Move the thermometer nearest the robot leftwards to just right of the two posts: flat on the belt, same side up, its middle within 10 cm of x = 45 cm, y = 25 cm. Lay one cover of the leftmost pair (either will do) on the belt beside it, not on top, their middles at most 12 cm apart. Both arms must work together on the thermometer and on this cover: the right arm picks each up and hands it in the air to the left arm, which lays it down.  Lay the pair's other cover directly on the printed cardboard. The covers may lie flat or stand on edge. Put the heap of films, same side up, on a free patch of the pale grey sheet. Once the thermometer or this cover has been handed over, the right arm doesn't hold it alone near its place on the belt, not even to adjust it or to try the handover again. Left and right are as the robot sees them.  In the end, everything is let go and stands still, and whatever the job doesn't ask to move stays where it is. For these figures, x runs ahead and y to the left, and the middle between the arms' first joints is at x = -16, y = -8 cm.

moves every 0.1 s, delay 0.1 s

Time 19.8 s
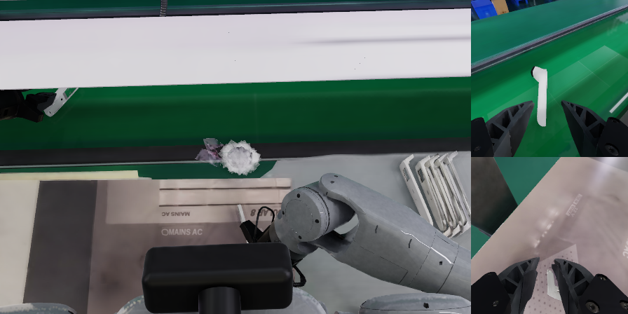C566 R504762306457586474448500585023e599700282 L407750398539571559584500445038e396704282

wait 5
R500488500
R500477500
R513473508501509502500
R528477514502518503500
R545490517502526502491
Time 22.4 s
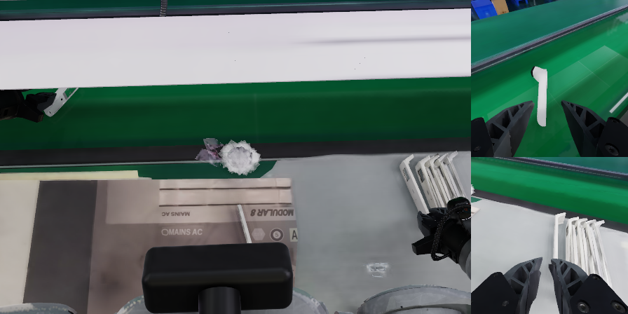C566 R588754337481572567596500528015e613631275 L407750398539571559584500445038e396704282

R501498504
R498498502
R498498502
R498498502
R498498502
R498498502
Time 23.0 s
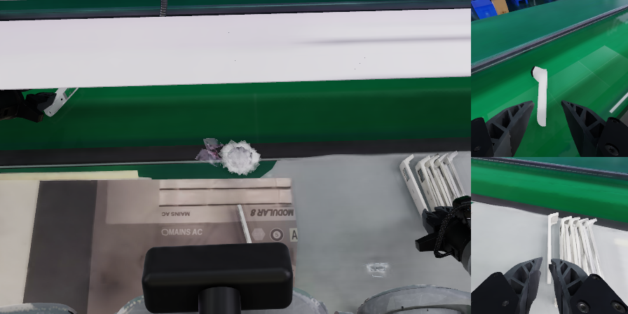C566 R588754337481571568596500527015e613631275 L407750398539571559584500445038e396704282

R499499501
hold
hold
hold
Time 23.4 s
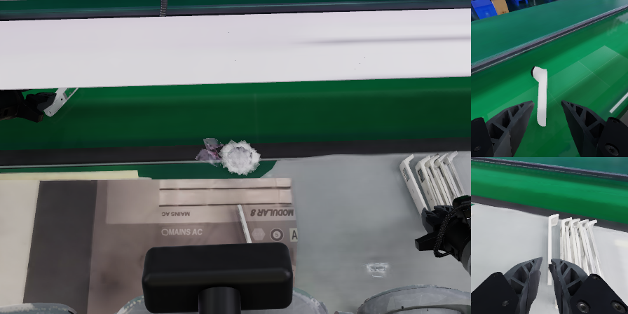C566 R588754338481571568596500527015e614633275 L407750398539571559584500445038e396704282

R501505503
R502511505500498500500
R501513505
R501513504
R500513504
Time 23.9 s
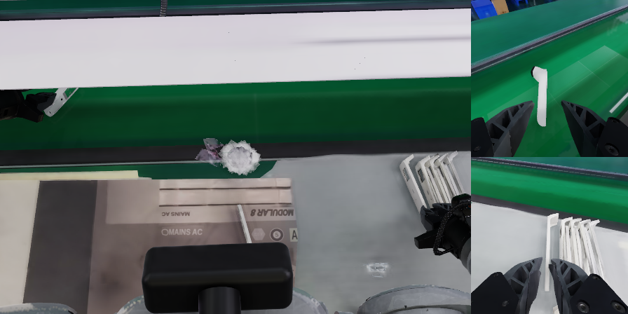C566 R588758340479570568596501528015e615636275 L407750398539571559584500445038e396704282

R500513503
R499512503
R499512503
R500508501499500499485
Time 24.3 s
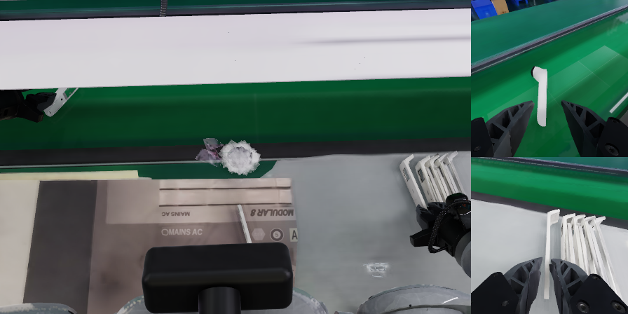C566 R588762342479570568596501528015e616641274 L407750398539571559584500445038e396704282

R501504499499500499485
R501502498499500499495
R501502498
R500502498
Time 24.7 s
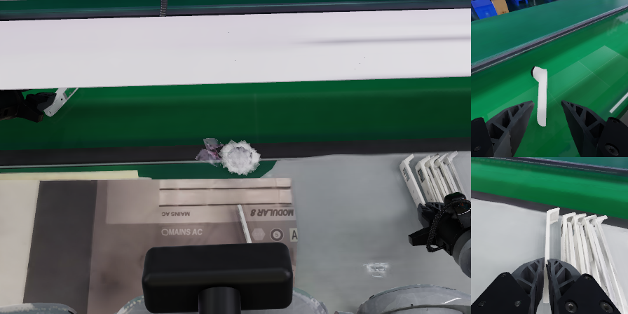C566 R588762342480570568596500528004e616641274 L407750398539571559584500445038e396704282

R500502498
R500502498
R500502498
R500502498
R500502498
R500502498
R500502498
R500502498
R500502498
R500490498
R500478498
R494465500500497500496 L508500493500503500494
R486459501501494500496 L515500486500505500494
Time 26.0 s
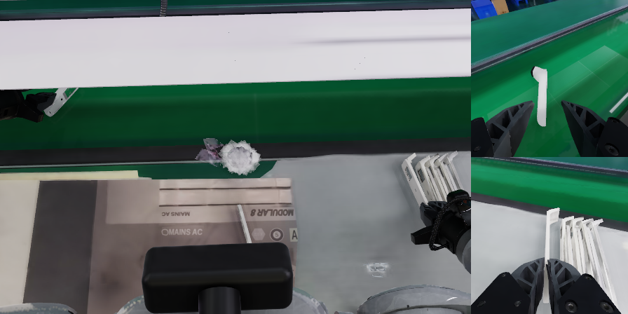C566 R587755341479571567596500529004e614636275 L408750397540571559583500444036e396704280

R461473503501484500496 L528501473500511500500
R439490504501475500496 L538502464500515500500
R428499504500472500496 L544504457500517501500
R427500503500472501496 L547504455500518501500
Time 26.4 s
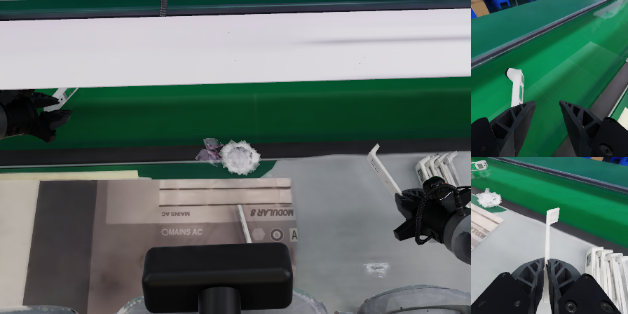C566 R566749343460571558582499557004e613634275 L421750384550571551571500430033e394704273

R426498504500472501496 L548503455500518500500
R427498505500472501496 L549501456500518500500
R427497506501472502496 L551499458499518500500
R428497508501474502496 L553497460499519500500
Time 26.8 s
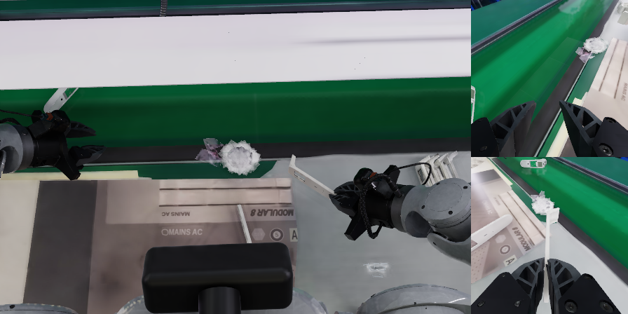C566 R537750343440573534549500587004e615657275 L440750367561571536551500414033e392703265

R427495511501475503496 L556494465500520500500
R423490514502475504496e458593529 L557491468500520500500
R429492513502476503496e456562545 L559486474500519500500
R435493510501477502496 L560483478501519500500
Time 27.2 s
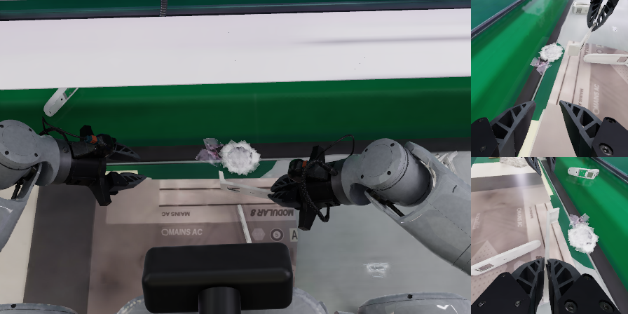C566 R509750345430571510514501599004e605692278 L462747353568571518526499404033e393703267

R455496508501483501496 L555483484501517499500
R470496507501489501496 L548484487500514500500
R486498504501495500496 L534488492500510500500
R494498502 L525491495501508499500
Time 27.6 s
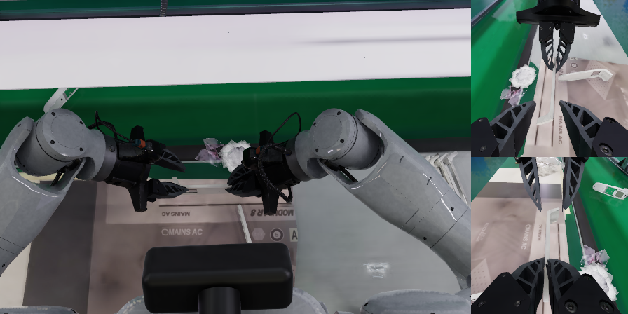C566 R495749347429571497497500600004e595700291 L481741347570571504506500400033e396705275

L511497498501503500500
L504499500
hold
hold
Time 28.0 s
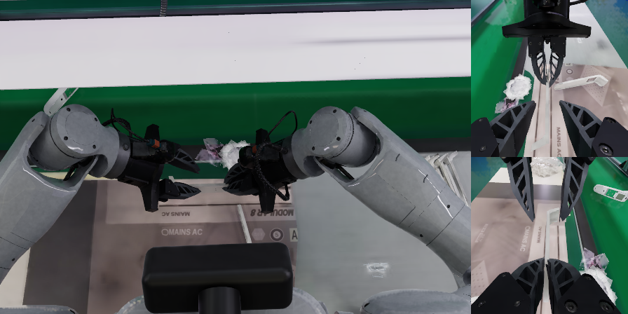C566 R495749347429571498497500600004e595701292 L483740346571571503504500400033e397706277

hold
L504506501
L508512502
L508517501
L506519501
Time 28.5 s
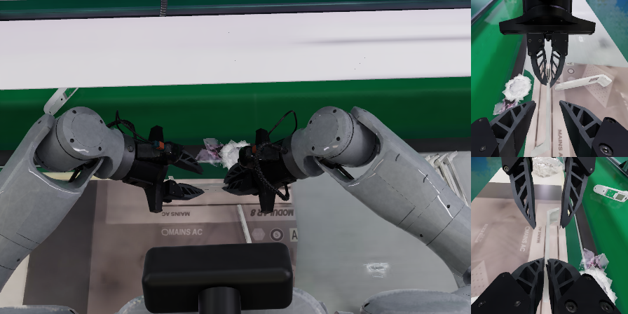C566 R495749347429571498497500600004e595701292 L486744347570571504504501400033e399708277

L504519500
L503517499e500500501
L501510499499500500467e498498501
L499504499499500500467
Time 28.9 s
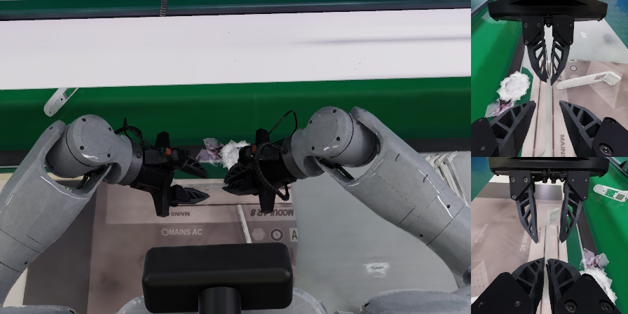C566 R495749347429571498497500600004e595701292 L487749347571571503504500400019e400708277

L499500501500500500481
hold
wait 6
R501500499500500500518
R501500499500500500518
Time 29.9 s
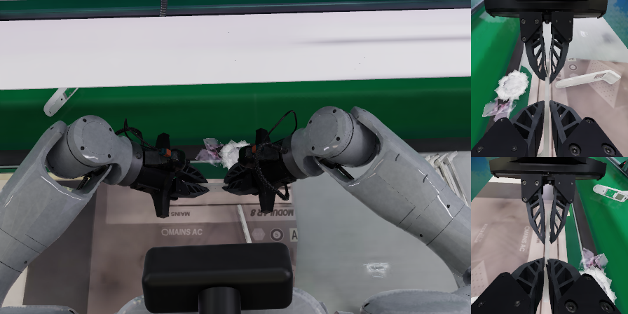C566 R495748347429571498497500600007e595701292 L487749347571571503504500400004e399708278

R501500500500500500514
hold
hold
hold
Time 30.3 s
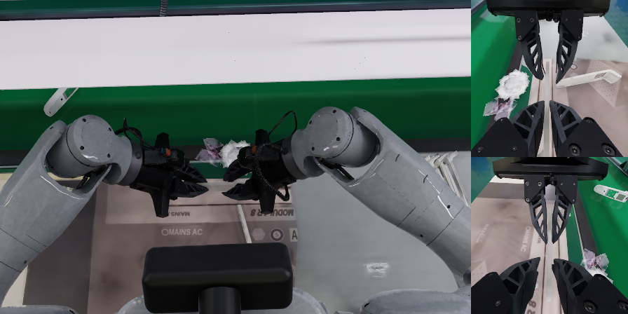C566 R495748347429571497496500600021e595701292 L486749347571571503504500400004e399708277

hold
R500501501500501500540 L490500499
R500500501500500500540 L478500498500498500496
R500500500500500500540 L457501499499495500496
R500500500500500500525 L444501501499494500496
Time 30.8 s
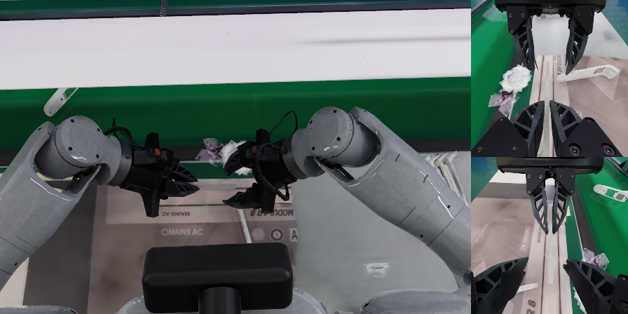C566 R495749347429571498497500600070e595701292 L475749348571570506507501400004e395705273

R500500500500500500513 L439503519499484501496
L442504534499476500496
R503502507500501499500 L447505543500474500496
R506504515500502497500 L448506547500474500496
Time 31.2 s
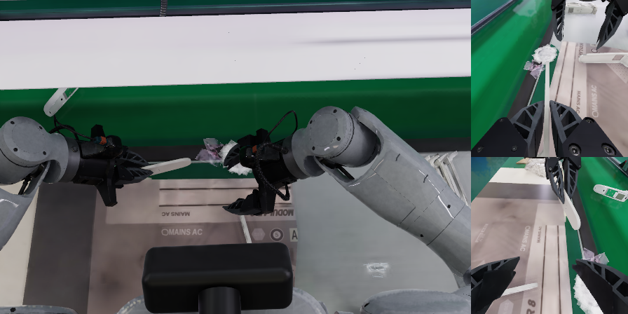C566 R496749348430571498497500600077e594700293 L455750360566571525534501406004e392702269

R510506523500502495500 L455506550499474499496
R511506526500503494500 L458507554499473499496
R512506528501503494500 L463507558500474499496
R511506528501503494500 L466508559500474500496
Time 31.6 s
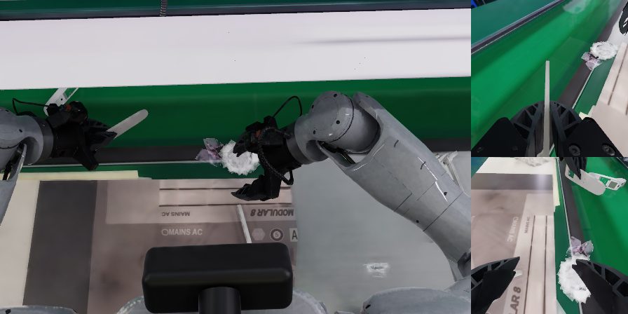C566 R501752357435576500501501600077e592699297 L437753382552571547567500425004e396706273

R512507528501503494500 L472516553500477500496
R512506528500503494500 L477522546501481499496
R509505522500502495500 L488530524500490499496
R506503518500502497500 L499531507
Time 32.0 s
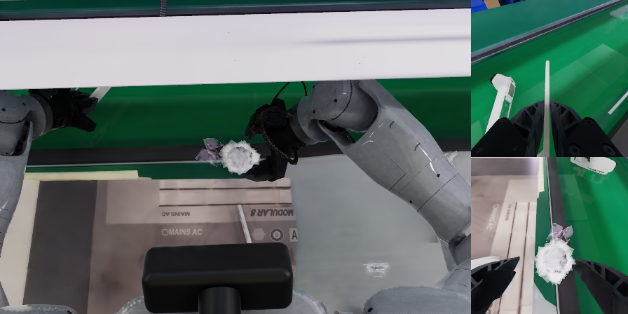C566 R506754368442581503505500600077e590698302 L428762400538570560584501445004e405711281

R503502509 L502525499e511507503
R501501504 L502517499e509505502
L502507500499500499522
L501504499499500499522
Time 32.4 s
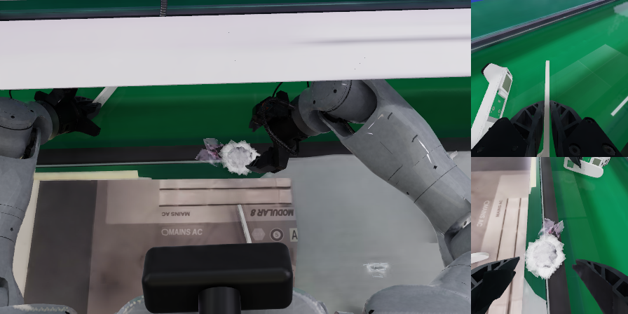C566 R507755369442582503506501600077e589698304 L427768400538571559584501446009e408713282

L503501500500500499516
L503501499
L502501499
L502501499
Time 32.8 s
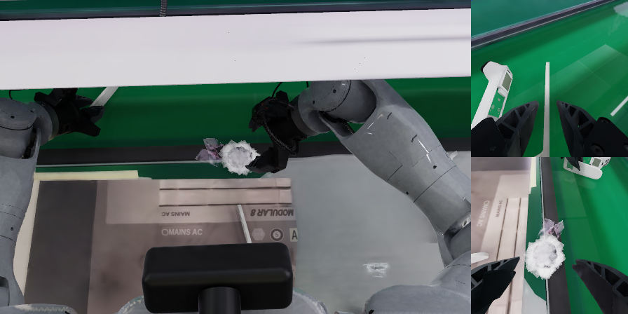C566 R507755370443582503506500600077e588698304 L428768400538571559584500446025e407713282

L502501499
L502501499
L502501499
L502500500
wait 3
R496506499 L501492500
R492512498 L501485500
R490516497 L500471497
R491517497 L499462494
R493517497 L498462488
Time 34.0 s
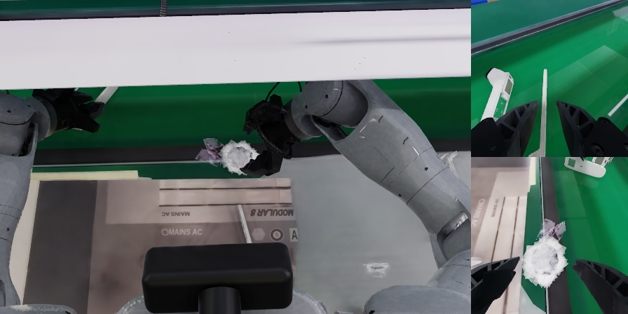C566 R503760369442582503506500600077e586700304 L428756398539571559584499446025e405712280

R494516498 L498469482
R495514498 L499480483
R495513499 L499486488
R497508499500500500460 L499493493
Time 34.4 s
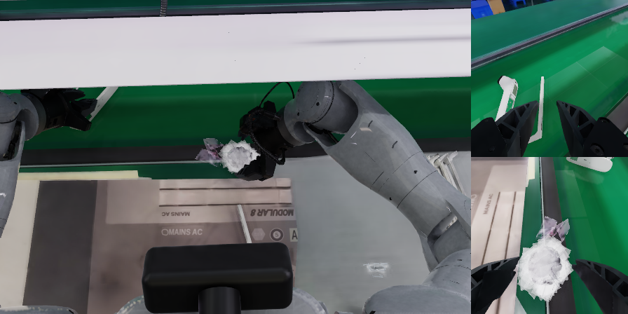C566 R501765369442582503505500600077e584702304 L428749393539570559584500446025e402711276

R499504499500500500460 L499498497
R500501499500500500460
R500501499500500500460
R500501499500500500460
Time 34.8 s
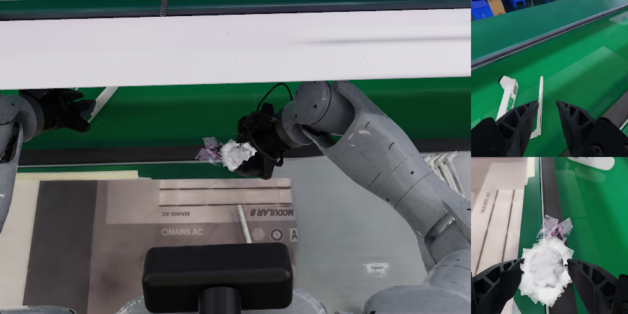C566 R501766369442582503505500600055e583702304 L428748393539570560584500446025e402710275

R500501499500500500460
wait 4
R503491498
R505481498
R525479492
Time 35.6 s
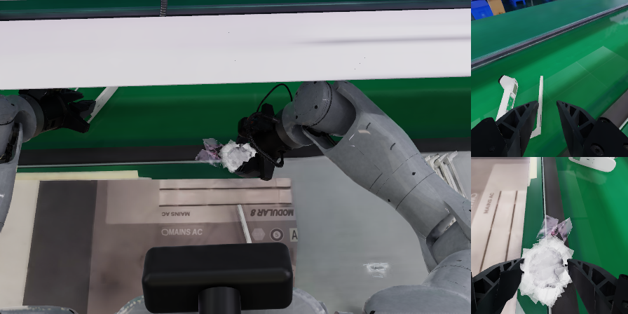C566 R501763368442582502504500600055e587701302 L428748392539571559584500446025e401710275

R543482485
R558493479
R560498475
R563501474
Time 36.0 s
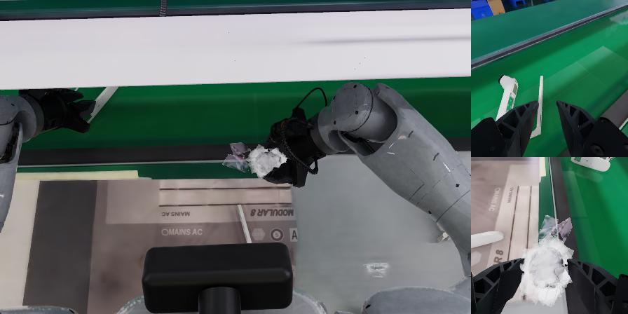C566 R520758360442581503505500600055e599694293 L428748392539571559584500446025e401710275

R563500474e532475461
R563500474e529470463
R563501473
R561503475
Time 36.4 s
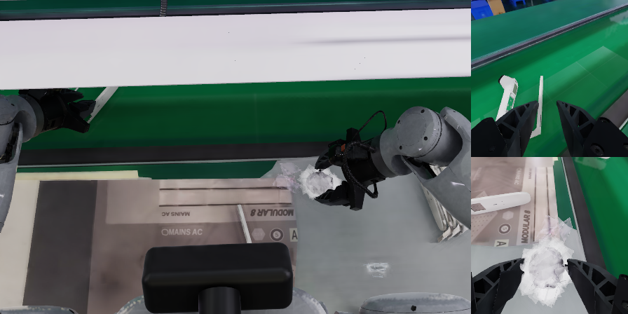C566 R547757348441581503505499600055e611680278 L428748392539571559584500446025e401710275

R557503477
R537513485
R519522493
R503520497
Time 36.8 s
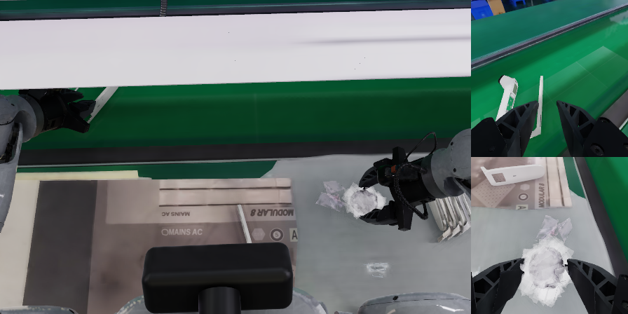C566 R559763343443582503505500600055e615672274 L428748392539571559584500446025e401710275

R500514500
R500506501500501500524
R500501501500501500524
R500500501500500500520
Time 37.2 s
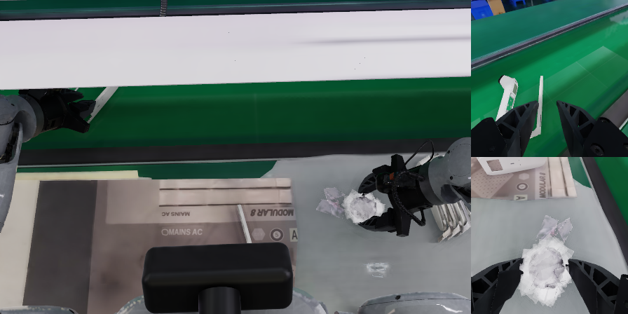C566 R559765343443582503505500600074e614675274 L428748392539571559584500446025e401710275

hold
hold
R500499502
R500499502
hold
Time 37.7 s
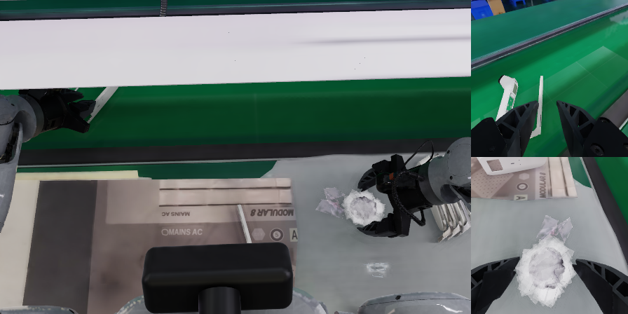C566 R559765343443582503505500600077e615674274 L428748392539571559584500446025e401710275

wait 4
R503490500
R506480500
R511467500
R513460499
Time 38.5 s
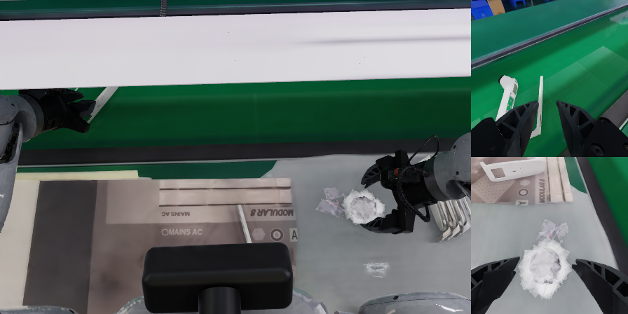C566 R562756343442581503506500600077e616667273 L428748392539571559584500446025e401710275

R512467499
R508477499
R503490498
R501496499
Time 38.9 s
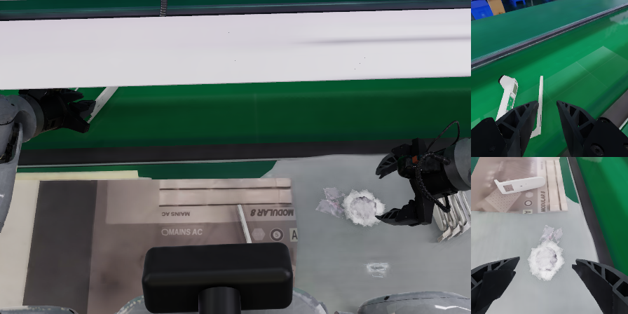C566 R565748343443582503506500600077e617659273 L428748392539571559584500446025e401710275

hold
hold
hold
hold
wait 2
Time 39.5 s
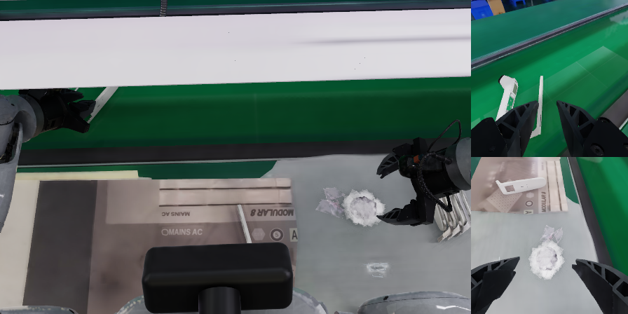C566 R565748342443582503505500600077e617658273 L428748392539571559584500446025e401710275

hold
hold
hold
hold
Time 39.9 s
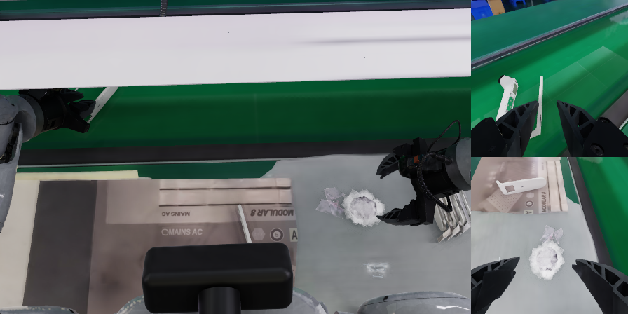C566 R565748342443582503505500600077e617658273 L428748392539571559584500446025e401710275

hold
hold
hold
hold
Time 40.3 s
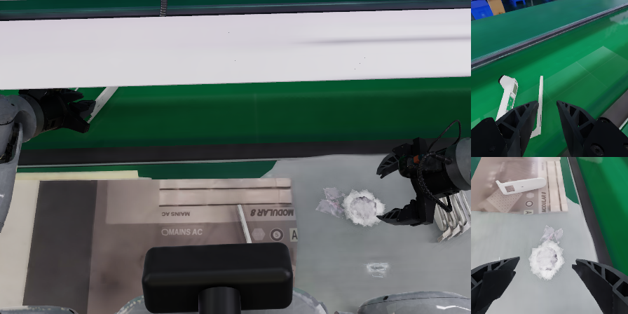C566 R564748342443582503505500600077e617658273 L428748392539571559584500446025e401710275

hold
hold
hold
hold
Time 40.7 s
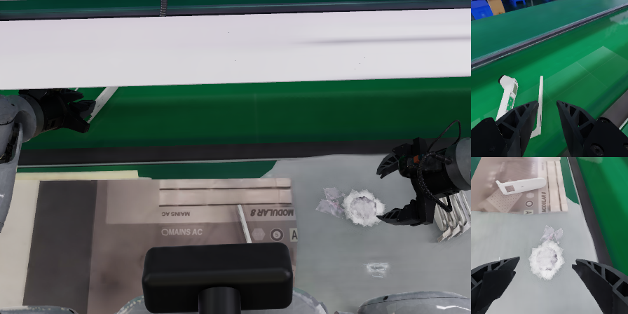C566 R564748342443582503505500600077e617658273 L428748392539571559584500446025e401710275

done
